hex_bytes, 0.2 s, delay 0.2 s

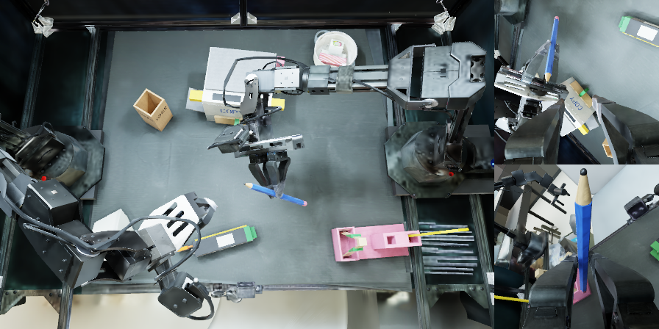R 56 682 119, 15 30 -94, -72 69 11, 10. L -69 581 69, 54 79 31, -64 61 -45, 29. Camera 906, 0 97 25, 100 0 0

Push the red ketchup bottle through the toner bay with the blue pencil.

83084B82B7F5825841FFF80080080080080080084B
